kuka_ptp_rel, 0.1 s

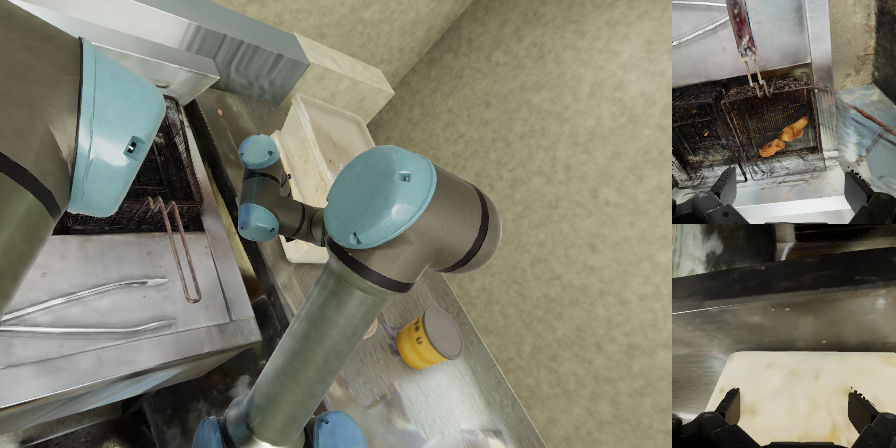R joints 84 -65 118 -156 -132 71, 545 -349 77, 10 -68 -73, 99 14 0, 88. L joints 73 -126 112 -104 -82 -15, 380 311 418, 47 1 -88, -3 100 0, 88. Camera -49 207 776, 53 -61 -58, -23 -77 60

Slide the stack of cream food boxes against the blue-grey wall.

R: PTP_REL {A1 -0.52, A2 -0.05, A3 0.50, A4 -1.57, A5 0.30, A6 -1.57}
